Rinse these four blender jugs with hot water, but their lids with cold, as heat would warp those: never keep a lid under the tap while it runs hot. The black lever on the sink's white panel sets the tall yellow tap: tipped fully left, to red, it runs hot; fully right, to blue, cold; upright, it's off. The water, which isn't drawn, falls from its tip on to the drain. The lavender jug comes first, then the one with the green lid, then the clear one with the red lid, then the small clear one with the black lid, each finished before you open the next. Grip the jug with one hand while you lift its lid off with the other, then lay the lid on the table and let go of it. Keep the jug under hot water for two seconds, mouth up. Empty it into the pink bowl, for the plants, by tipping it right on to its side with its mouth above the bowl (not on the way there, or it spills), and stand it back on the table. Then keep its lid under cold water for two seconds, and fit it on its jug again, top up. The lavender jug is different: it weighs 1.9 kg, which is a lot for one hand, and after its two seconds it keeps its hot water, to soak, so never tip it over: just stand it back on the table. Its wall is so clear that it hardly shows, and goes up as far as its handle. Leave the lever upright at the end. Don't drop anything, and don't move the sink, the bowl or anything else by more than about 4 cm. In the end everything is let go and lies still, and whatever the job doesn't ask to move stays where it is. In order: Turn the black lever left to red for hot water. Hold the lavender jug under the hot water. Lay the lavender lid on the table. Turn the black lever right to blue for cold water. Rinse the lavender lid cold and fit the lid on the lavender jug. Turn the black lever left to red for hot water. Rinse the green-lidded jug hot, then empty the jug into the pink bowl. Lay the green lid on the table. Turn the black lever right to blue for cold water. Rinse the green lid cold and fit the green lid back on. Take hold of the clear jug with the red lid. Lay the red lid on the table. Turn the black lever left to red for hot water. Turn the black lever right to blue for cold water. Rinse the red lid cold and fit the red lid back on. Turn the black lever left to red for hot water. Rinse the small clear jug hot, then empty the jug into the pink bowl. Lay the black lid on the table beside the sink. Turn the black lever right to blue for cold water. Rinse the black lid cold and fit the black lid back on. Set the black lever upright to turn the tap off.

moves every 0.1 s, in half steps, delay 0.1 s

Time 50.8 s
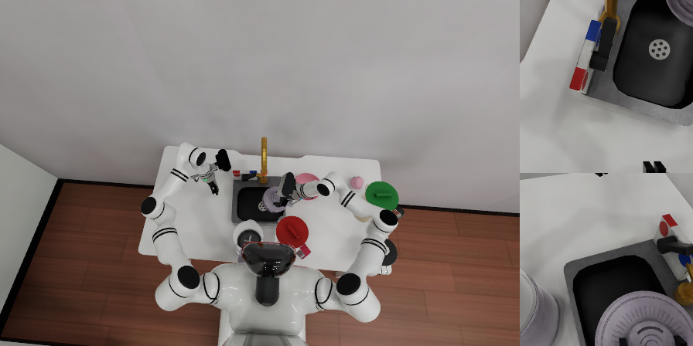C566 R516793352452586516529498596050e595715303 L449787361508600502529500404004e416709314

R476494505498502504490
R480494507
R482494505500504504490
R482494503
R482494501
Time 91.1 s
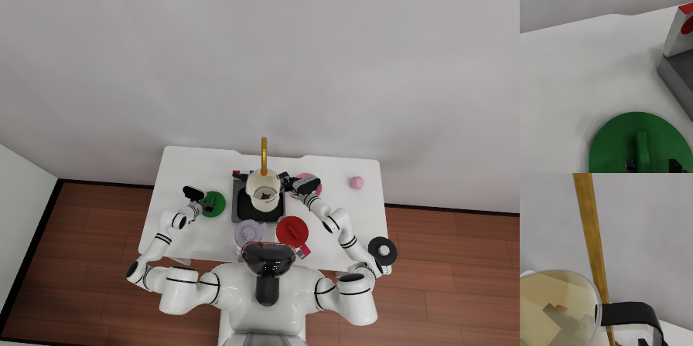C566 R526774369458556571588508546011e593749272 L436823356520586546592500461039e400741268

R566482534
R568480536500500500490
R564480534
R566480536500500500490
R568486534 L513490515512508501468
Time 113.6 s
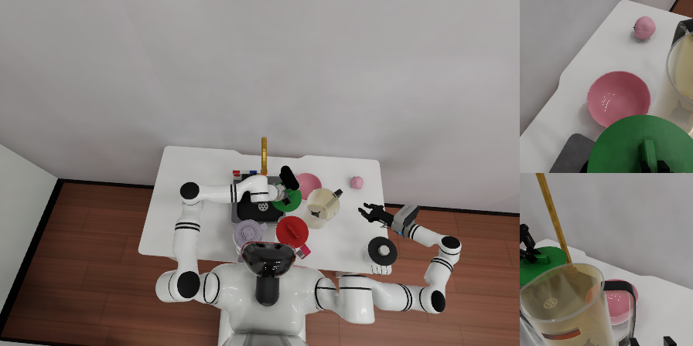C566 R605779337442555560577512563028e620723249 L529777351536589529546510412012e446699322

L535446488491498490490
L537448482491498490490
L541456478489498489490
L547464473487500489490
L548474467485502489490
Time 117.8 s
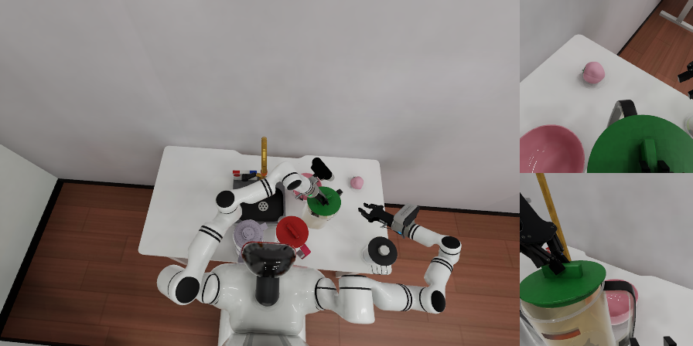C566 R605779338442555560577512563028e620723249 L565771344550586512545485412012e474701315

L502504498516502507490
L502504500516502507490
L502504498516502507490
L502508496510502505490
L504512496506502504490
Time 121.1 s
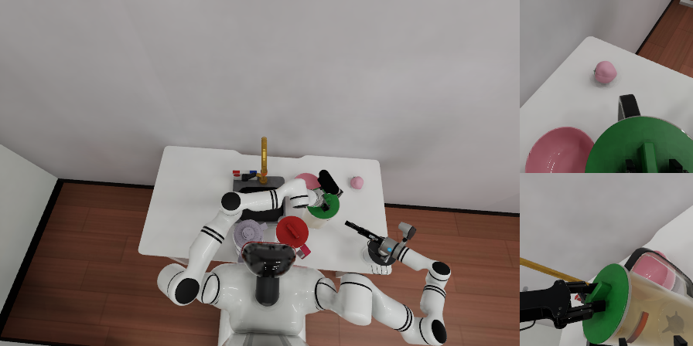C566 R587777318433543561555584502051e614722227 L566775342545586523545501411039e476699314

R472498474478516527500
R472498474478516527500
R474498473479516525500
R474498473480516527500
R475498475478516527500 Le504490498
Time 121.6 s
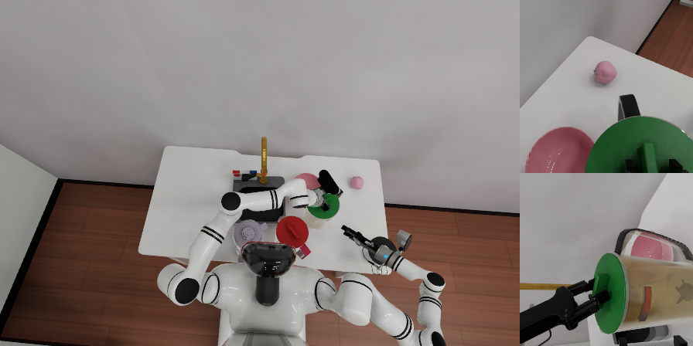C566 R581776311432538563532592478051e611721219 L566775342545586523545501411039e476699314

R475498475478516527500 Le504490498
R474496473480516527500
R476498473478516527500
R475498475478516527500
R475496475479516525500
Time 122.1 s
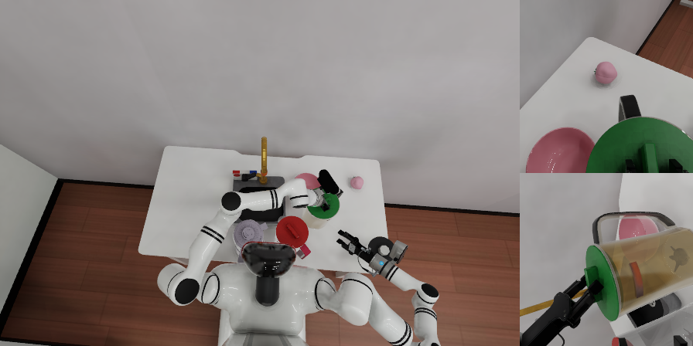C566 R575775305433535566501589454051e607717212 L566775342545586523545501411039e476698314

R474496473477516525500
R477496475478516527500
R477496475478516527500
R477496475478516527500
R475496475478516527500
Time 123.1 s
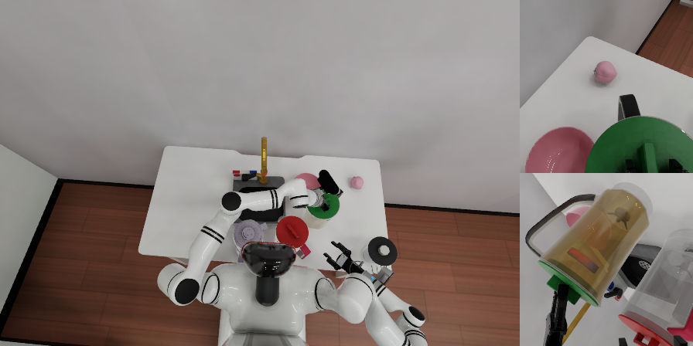C566 R563773293437531571450554433051e599708201 L566775342545586523545501411039e476697314

R475496477477518525500
R477496477476518527500
R477494475476516527500
R477496477477516525500
R485498487487510515500
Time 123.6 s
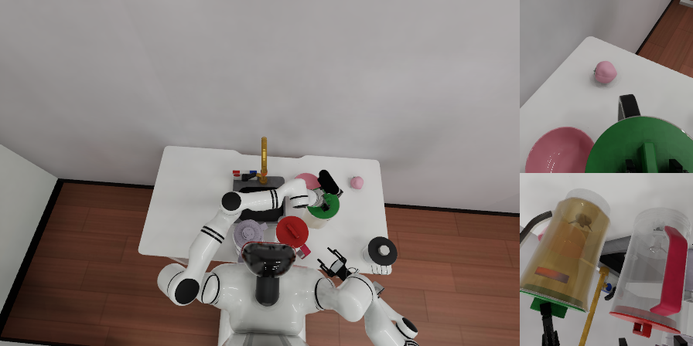C566 R558772287441532574430526433051e595701198 L566775342545586523545501411039e476697314

R487498489489508513500
R487496487487510515500
R485496485487510515500
R489498491491506511500
R492498492491506511500
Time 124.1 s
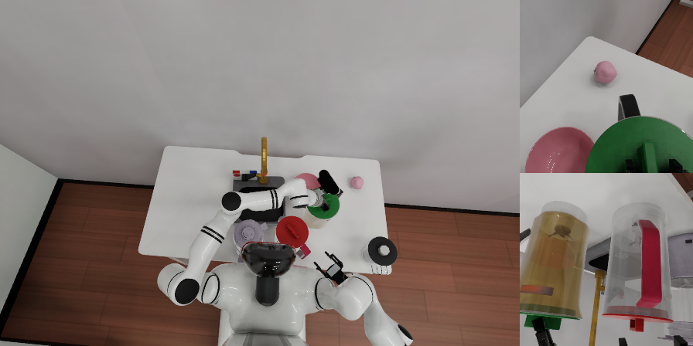C566 R555772284443533575423511437051e593698196 L566775342545586523545501411039e476697314

R489498491491508511500
R487498489491508511500
R489498491491506513500
R494498494494504506500
hold
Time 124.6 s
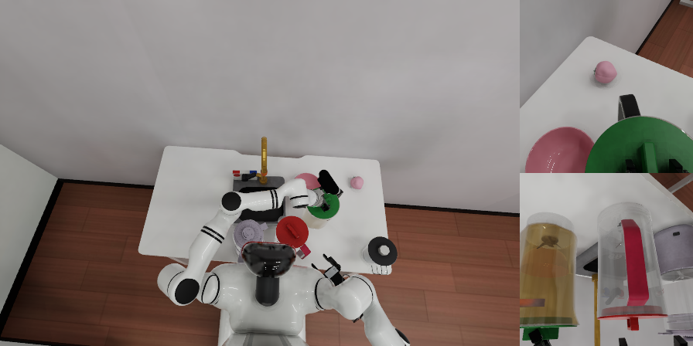C566 R553771282444534576420500441051e592696196 L566775342545586523545501411039e476697314

hold
hold
hold
R494518508
R489534515
R485546521
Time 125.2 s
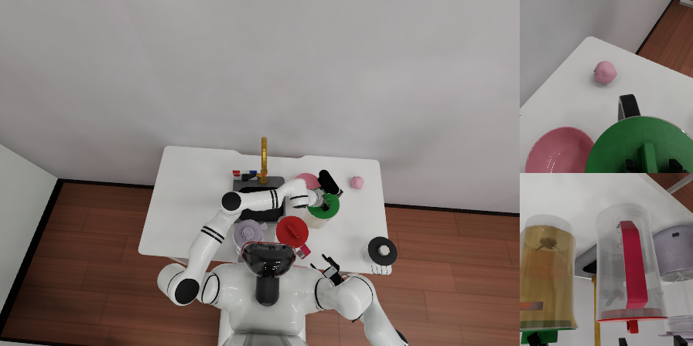C566 R551774284444534576419500441051e592699196 L566775342545586523545501411039e476697314

R483552523
R481548525
R481540523
R489524515
R489514517
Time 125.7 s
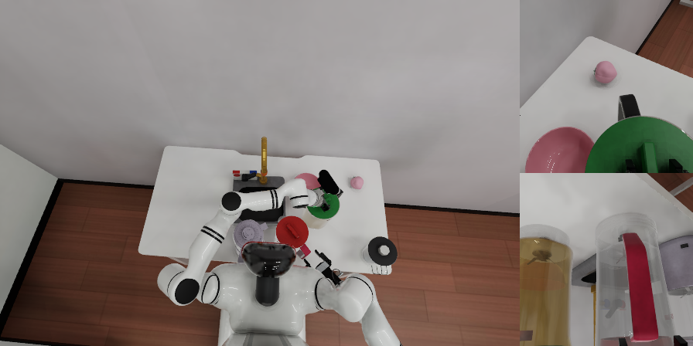C566 R547784289444534576419500441051e592710198 L566775342545586523545501411039e476697314

R485510521
R483506521
R489504515
R491504513
R491504513
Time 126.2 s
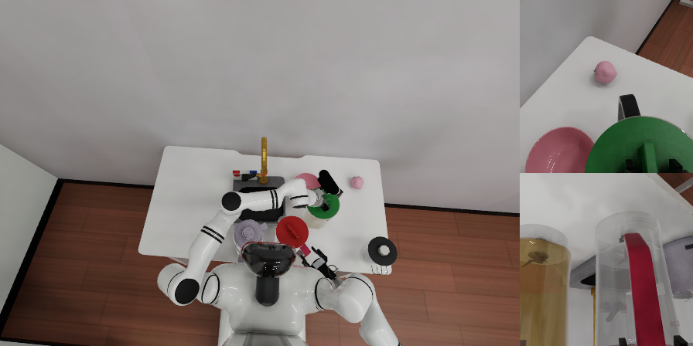C566 R545787293445534576419500441051e592714199 L566775342545586523545501411039e476697314

R491504513
R491504513
R491504513
R493502510
R496500504500500502460
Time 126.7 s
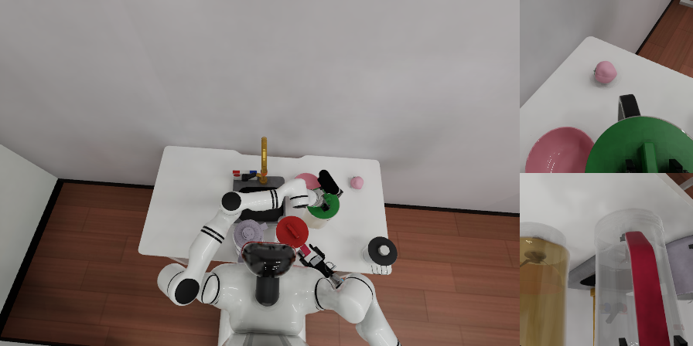C566 R543788295445534576419500441051e593716200 L566775342545586523545501411039e476697314

R498498502500500502460
R498498502500500502460
R498500500500500500474
R500500500500500500474
R500500502500500500474
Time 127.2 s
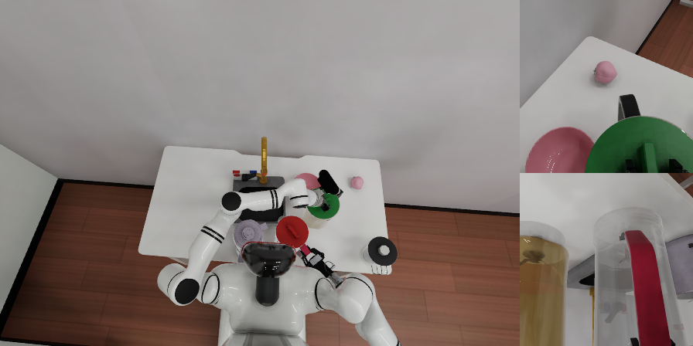C566 R543788296444534576420500441026e593715200 L566775342545586523545501411040e475696314

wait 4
R500480500 L492482494
R500462500 L481464491
R500442502500496502490 L471454486500508504500
R500428506502494502490 L463454480500516506500
R505444516504486500490 L461464478500526508500
R509468525504480502490 L459474478501534512500
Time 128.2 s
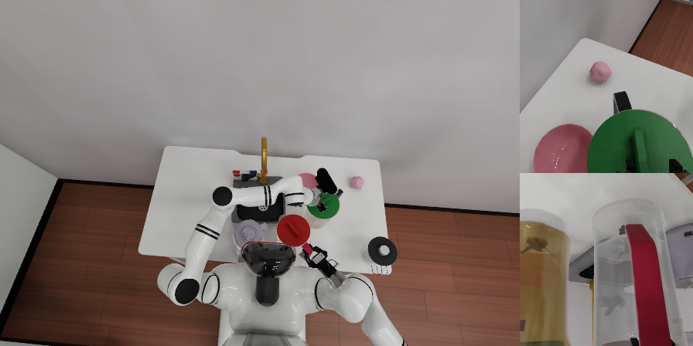C566 R544778296442536573422499438026e598708201 L559765338544588519534503406040e470691317

R507482520504486500490 L459480478499534512500
R498486506504494500490 L463482478499532510500
R492488500 L461484480498534508500
R494490500 L461484480498536508500
R494490500 L461486482498534508500
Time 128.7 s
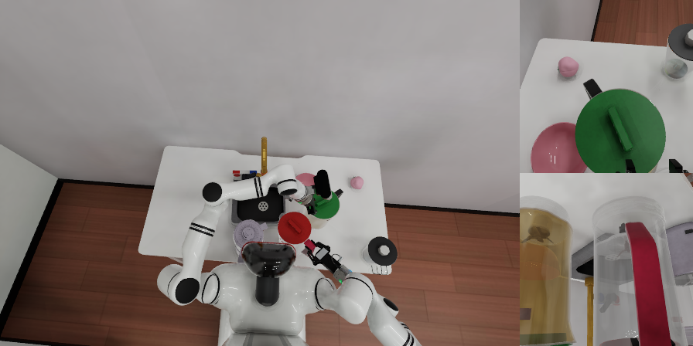C566 R546777299438536570425500434026e603707205 L550761332539592505500505400039e465688318

R494490500 L463486480498534508500
R496492500 L461488480498534508500
R496494502 L461488482498534506500
R498496502 L459488482498534506500
L459486480498536506500
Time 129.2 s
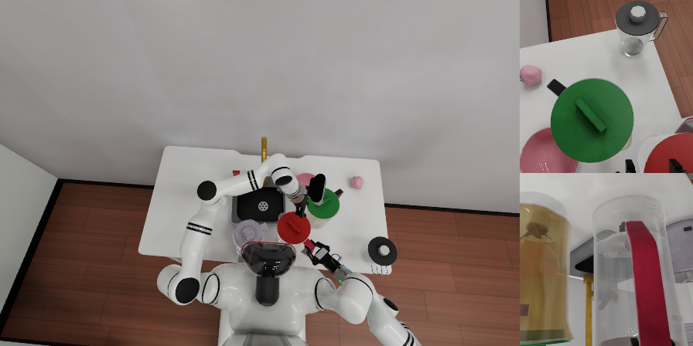C566 R545776299437535570426500433026e603707205 L540757327533594493467504406039e462687319

L461486480498536504500
L461488482498534504500
L475494489498520504500
L479494491498516502500
L479492487498522502500
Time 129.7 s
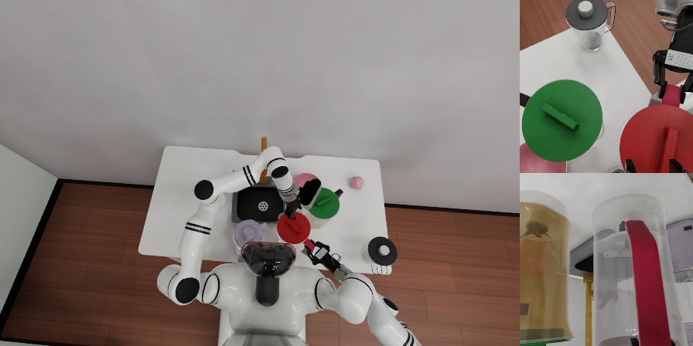C566 R545776299437535570426500433026e603707205 L532755324527595484443503418039e461686319

L475492487498520502500
L486494493498512502500
L488496493500512502500
L488496493500512502500
L485496491498514502500
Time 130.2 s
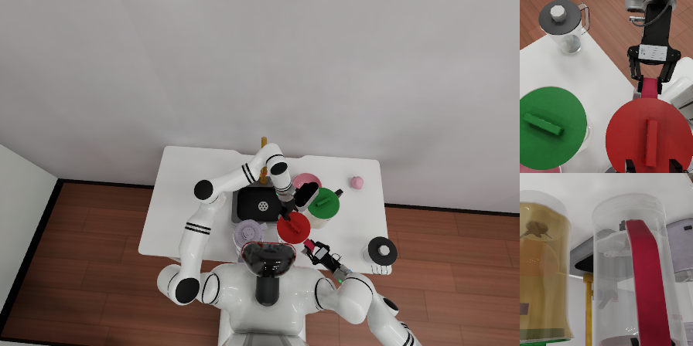C566 R545776299437535570426500433026e603707205 L528754321523595480432501426039e461685319

L486494493498512500500
L488496493498512500500
L490498495500508502500
L496498498
hold
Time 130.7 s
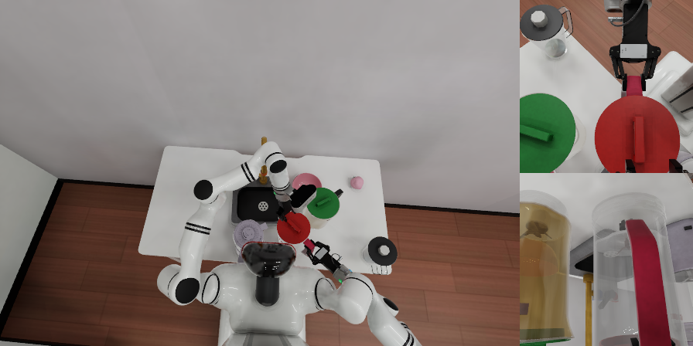C566 R545776299437535570426500433026e603707205 L526753320521595478427500432040e461685319

hold
hold
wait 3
L506516492496502496500
L513532485489502491500
L517544481487502491500
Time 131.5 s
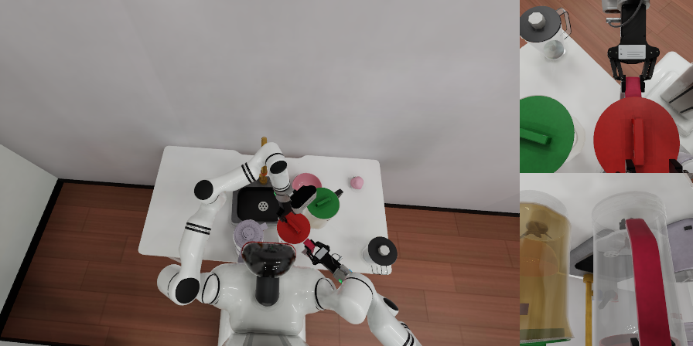C566 R545776299437535570426500433026e603707205 L527757319523594474426500433039e461688319

L519544481489502491500
L513528487494502494500
L508524492
L510526491
L508526492
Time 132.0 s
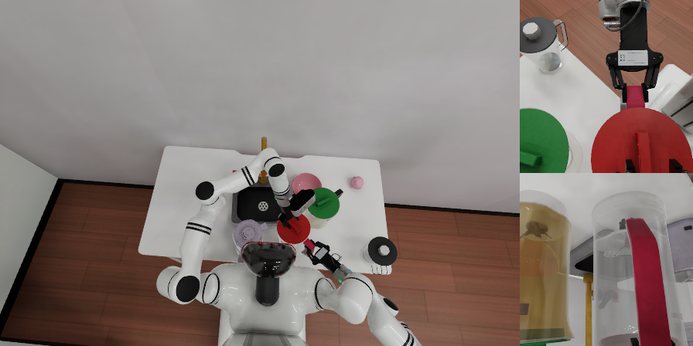C566 R545776299437535570426500433026e603707205 L530764316526592470425500434039e460694320

L504516496
L504514496
L504514496
L504516496
L506514496
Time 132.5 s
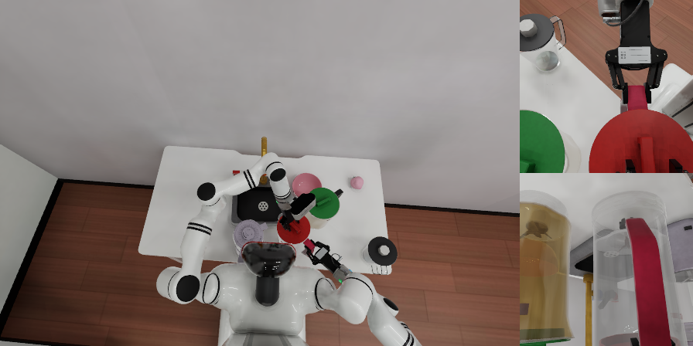C566 R545776299437535570426500433026e603707205 L531768314526592470425500434040e460696320

L506514496
L504512496
L500506498500498500460
L500502500500498500460
L500500502500500498474
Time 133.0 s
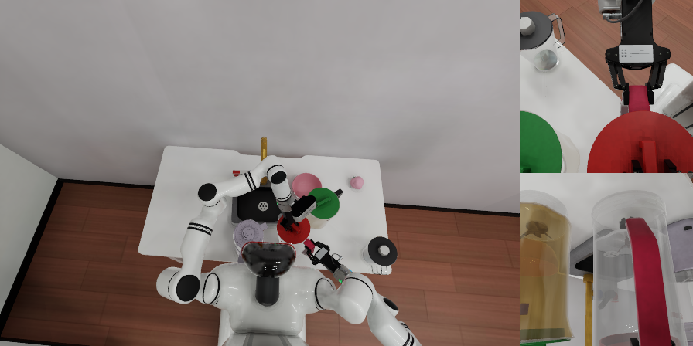C566 R545776299437535570426500433026e603707205 L531769313526592470425499434013e461698320

L500500502500500498487
L500500502500498500487
L502500502500500500487
hold
hold
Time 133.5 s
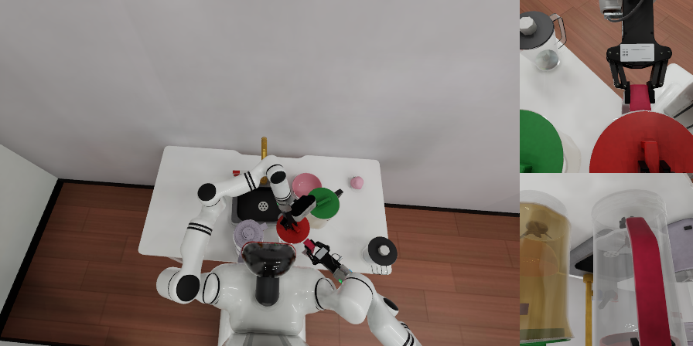C566 R545776299437535570426500433026e603707205 L531770314526592470425500434014e460697320

hold
hold
L498480500
L494460504
L487448513500498498490
L479448519500494500490
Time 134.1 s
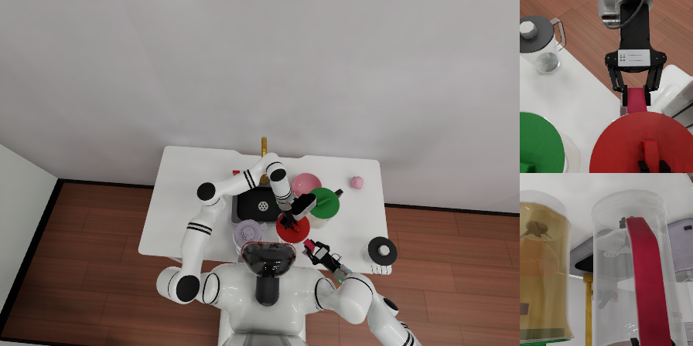C566 R545776299437535570426500433026e603707205 L530763315526592470425500434014e459695320

L460460530498488502490
L448470537498484502490
L442480539498482502490
L444486535500482500490
L440492538500480500490
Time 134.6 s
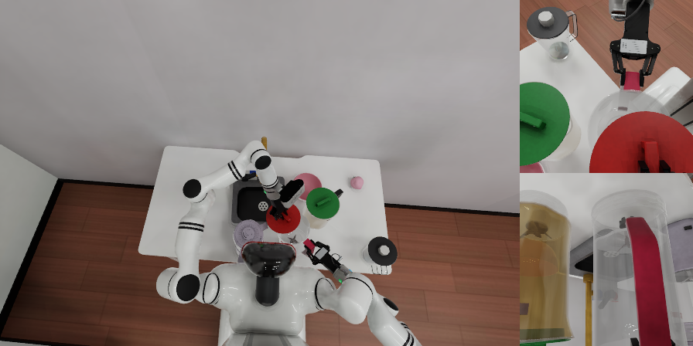C566 R545776299437535570426500433026e603707205 L518756323529592473435498424014e449691321

L442496537498480500490
L442502539498480500490
L438506540500480500490
L440508538500480502490
L442512539500478500490
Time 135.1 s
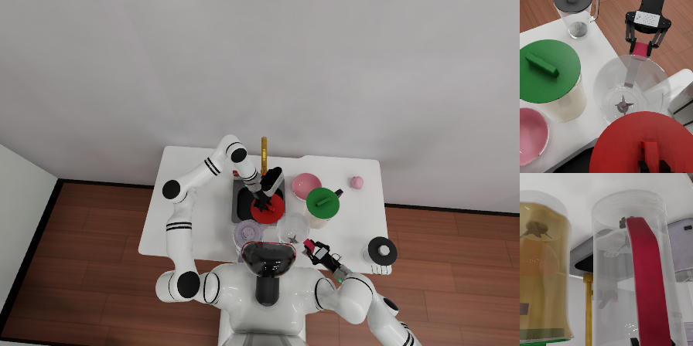C566 R545776299437535570426500433026e603707205 L503757332532592477449497414014e435692321

L442516539500478500490
L440516538500478502490
L444522533500478502490
L442528531500478500490
L444530529500478500490
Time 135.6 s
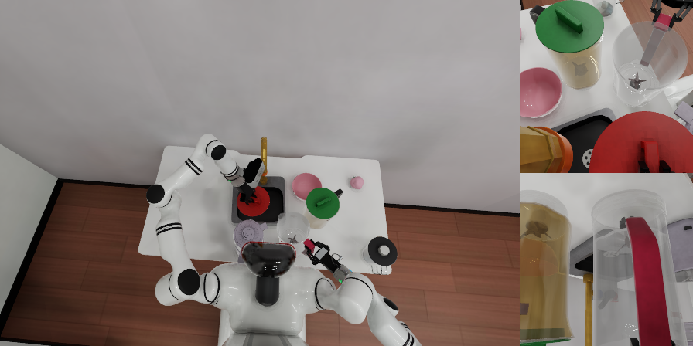C566 R545776299437535570426500433026e603707205 L487763341535592484468496405014e422694318

L443534525500478502490
L443538523500480502490
L443540519500480504490
L445544517498480504490
L447548513498480504490
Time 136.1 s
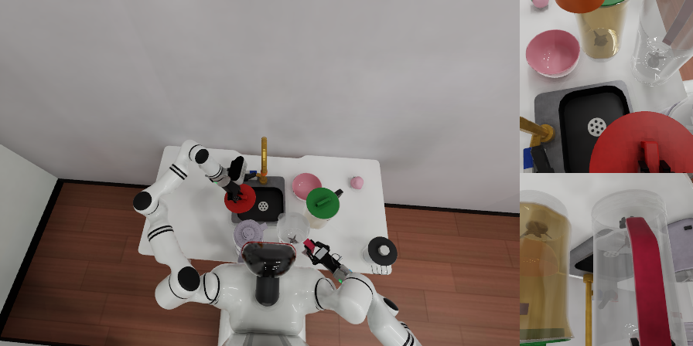C566 R545776299437535570426500433026e603707205 L475771346536593489483495402014e413698313

L447548511498480504490
L446548509500480504490
L446550509500480504490
L446548509498482504490
L446548507498480504490
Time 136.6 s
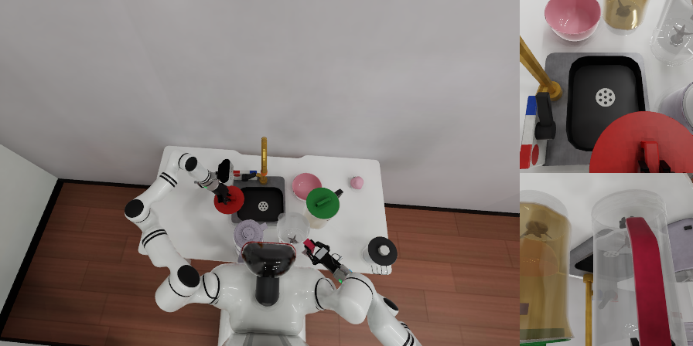C566 R545776299437535570426500433026e603707205 L462783348534594494500494400014e406703308

L446550507500480504490
L448550503500482504490
L448550505500480504490
L446552503500480504490
L448552503500482504490
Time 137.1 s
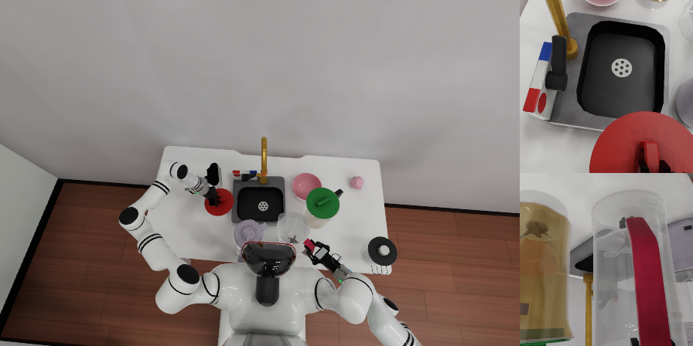C566 R545776299437535570426500433026e603707205 L449796350531595500517495402014e401708303

L450552501502480504490
L450554501502480504490
L450554499502482504490
L452554501502482502490
L452556499502482502490
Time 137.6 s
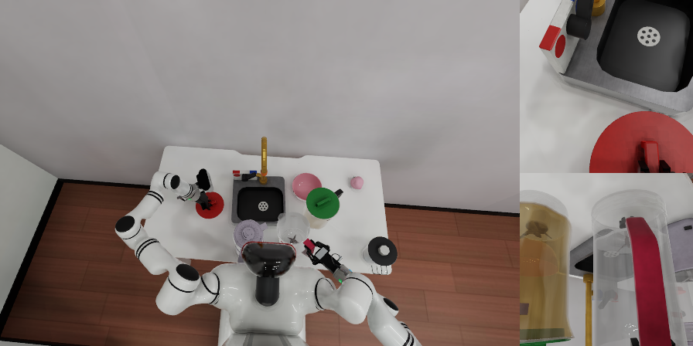C566 R545776299437535570426500433026e603707205 L436810350527596508534498406014e397714297

L454556499500482504490
L462556498500486504490
L470552500502488502490
L478540497502492502490
L488532497
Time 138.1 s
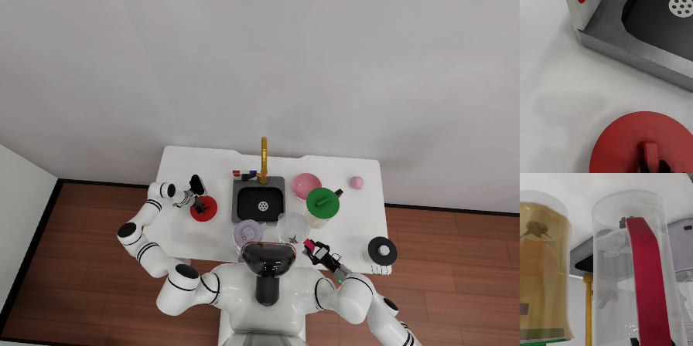C566 R545776299437535570426500433026e603707205 L429822350524596511544500410014e397720294

L496530500
L498530498
L498524500
L498520500
L496512500
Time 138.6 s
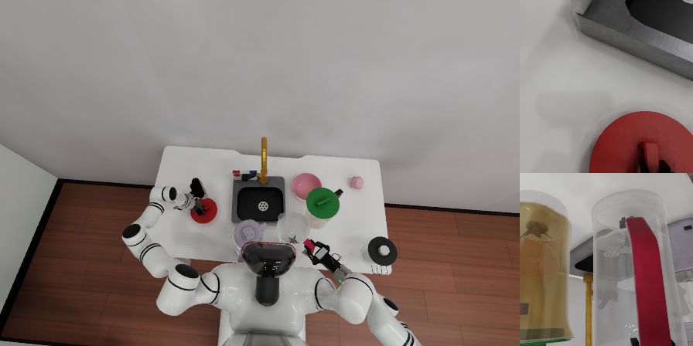C566 R545776299437535570426500433026e603707205 L429828350524596511544499410014e399723294

L498510500
L498512502
L498516500
L498514502
L500508502
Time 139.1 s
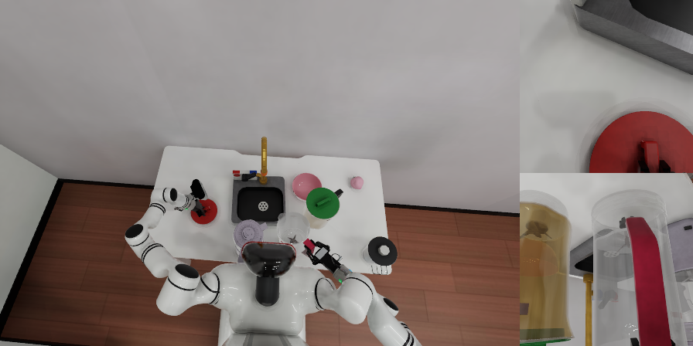C566 R545776299437535570426500433026e603707205 L429830350524596511544499410014e400725294

L498504500
L498504500
L498504500
L498504500
L498504498
L498504498
L498504498
L498504498
L498504498
L498504498500500500527
L498504498500500500527
L498504498500498500522
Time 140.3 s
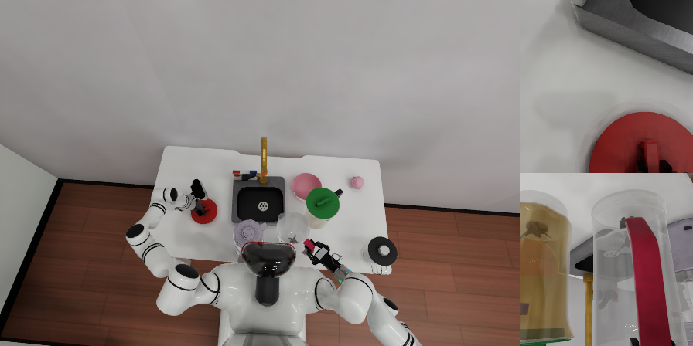C566 R545776299437535570426500433026e603707205 L429831350524596511544500410035e400725294

L498502500500498500505
hold
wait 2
L494478498
L490458495
L498448504500500504500
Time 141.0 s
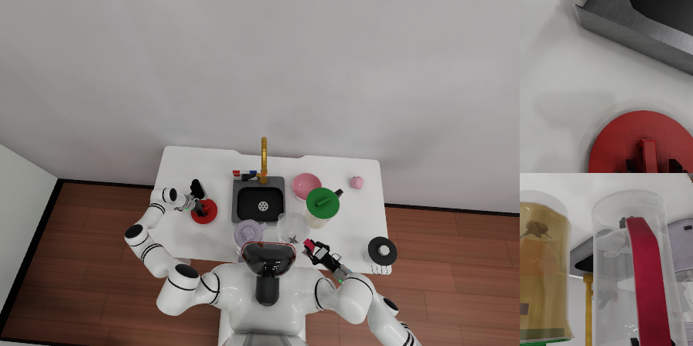C566 R545776299437535570426500433026e603707205 L427826350524596511545499411039e399722295

L513448509500498506500
L537454524504500508517
L548464531505498510517
L560470535507498510511
L562472536509498510500
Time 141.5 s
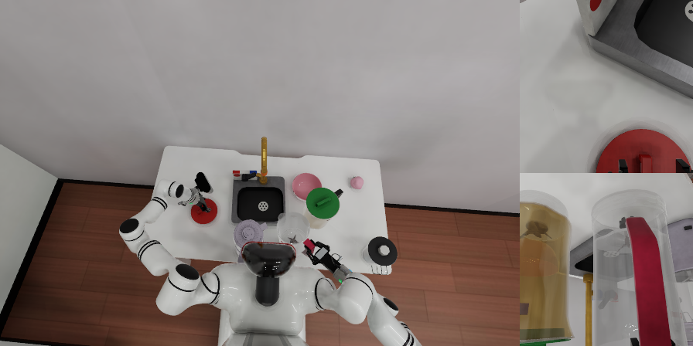C566 R545776299437535570426500433026e603707205 L436817355517597515549505413055e400716299

L562476532509500510500
L564476532511498509500
L564476530513496511500
L564476528513498509500
L564476528513498509500
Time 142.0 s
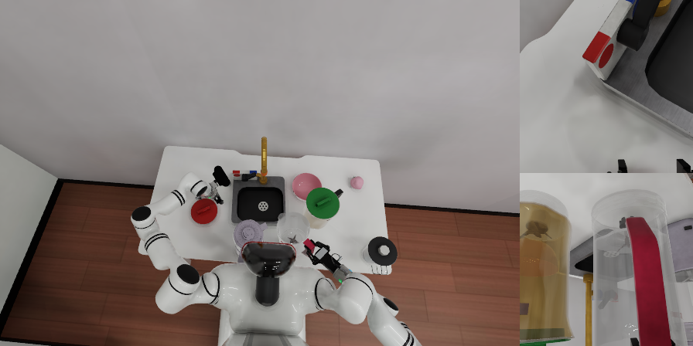C566 R545776299437535570426500433026e603707205 L451811364507597525553517417055e409714308

L564476528515496511500
L566476526517496511500
L566474524519496509500
L566474524521496509500
L566474524523496509500
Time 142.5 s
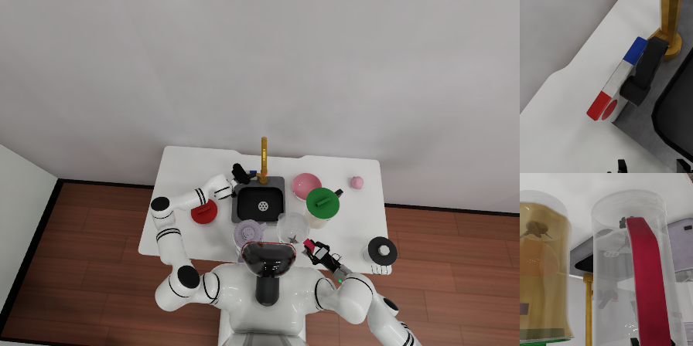C566 R545776299437535570426500433026e603707205 L466805371497592539557534425055e423715315

L565474522523496509500
L563472520525494509500
L563470522528494506500
L563470520530494506500
L561470522532494504500
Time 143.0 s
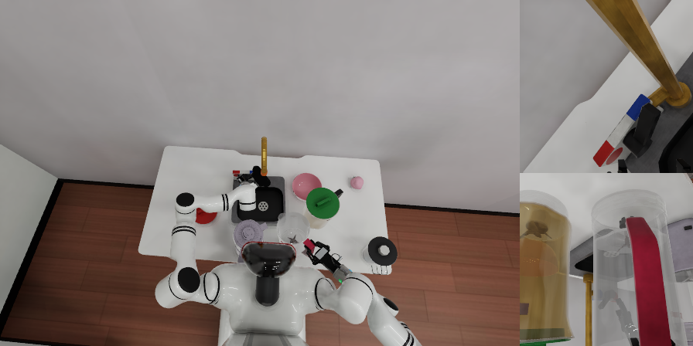C566 R545776299437535570426500433026e603707205 L482798377489580560559554440055e440718318

L562470526534494504500
L538492534524496503500
L520512539514498501500
L498526542508496502500
L496532538
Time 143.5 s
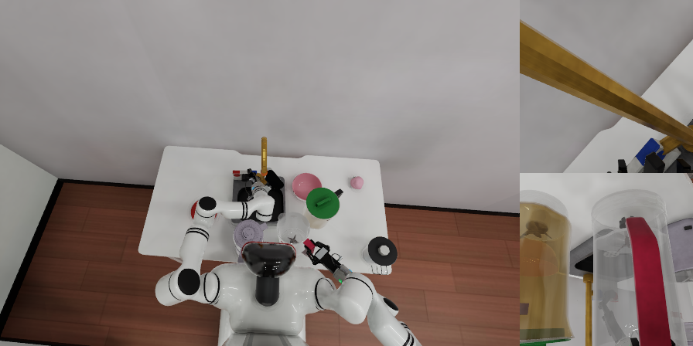C566 R545776299437535570426500433026e603707205 L490798386485567573560565453055e453722317

L495520522
L496506508
L486490501499502490500
L470480500499502480500
L450472503500498474500
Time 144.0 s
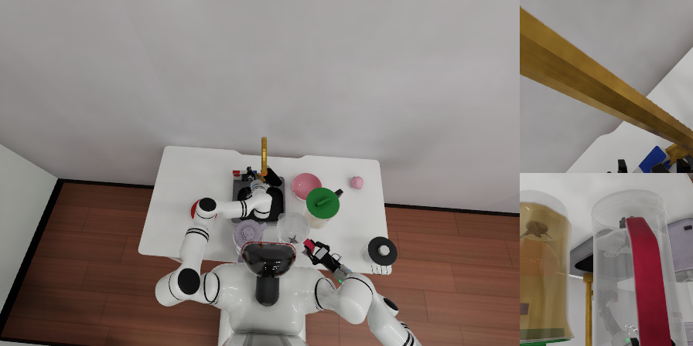C566 R545776299437535570426500433026e604707205 L487798388490568573564561453055e447722316

L450472501500500470500e390468504
R493486518 L444476503500500468500e383470491
R484474539500498500490 L442480503500500466500
R477464551500494502490 L440492501500498464500
R477466555 L440500501500498464500
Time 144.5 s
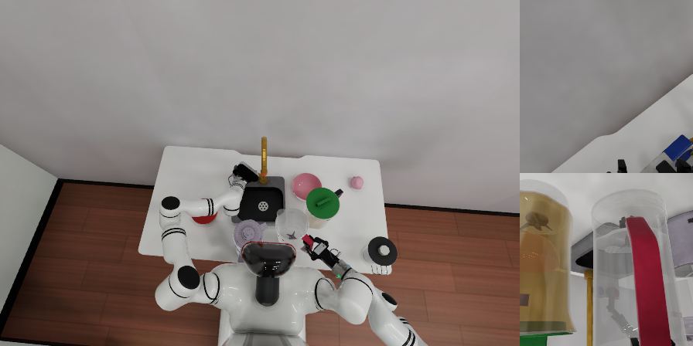C566 R543772305436534569426499432026e607708210 L476793388511568573579538452056e420718313

R473472556 L444510501500498470500
R469478558 L448518501500498474500
R465486556502498500490 L454522501499498478500
R463490556 L452524501499498480500
R459492554 L470514502499498488500e476530459
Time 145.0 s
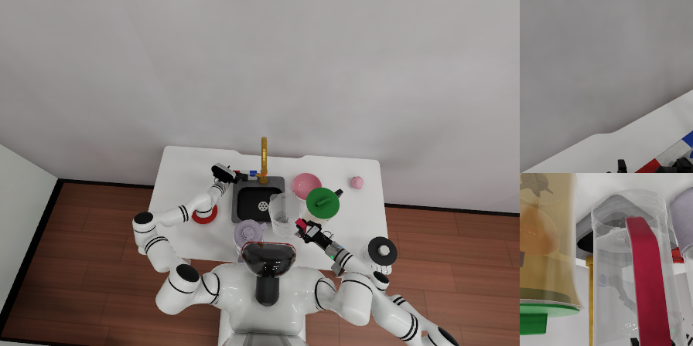C566 R535767320436534568427499432026e616714224 L466797388527563573586518452056e404720301

R455494555 L482506501e490526473
R453496551 L490492493
R453496549 L491482484
R470498530 L493486488
R475498525 L499482486e491508482
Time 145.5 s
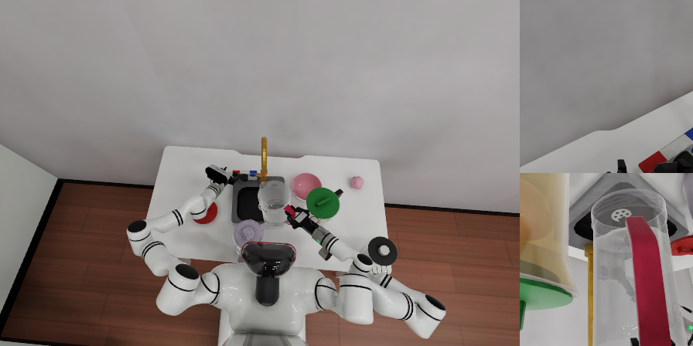C566 R525766332435534568428499431026e618723242 L464795386528563573586517453056e400723296

R476502527500502498490 L499478484e489510479
R472496530 L501476484
R479496517 L499484488
R485496515500502500490 L498488492
R487500515 L498490494
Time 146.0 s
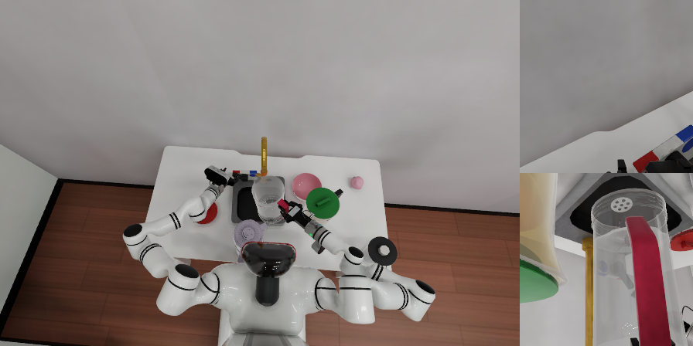C566 R519766338436535569426499433026e617728252 L464790383527563573587517453056e398724293

R485496513 L498490494e497512486
R487496511 L498492494e499516484
R491500513 L500494494
R491500513 L500492496
R493500512 L500492496
